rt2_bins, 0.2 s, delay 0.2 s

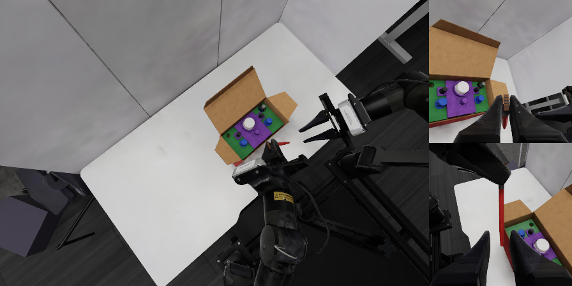R 234 -64 428, 25 80 -54, 95 -32 -4, 22. L 266 29 442, 64 -62 -45, -21 -71 67, 8. Camera 280 197 948, 15 -13 -98, -62 -78 1

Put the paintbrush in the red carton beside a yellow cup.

0 128 128 128 128 128 128 198 128 128 128 128 128 128 255
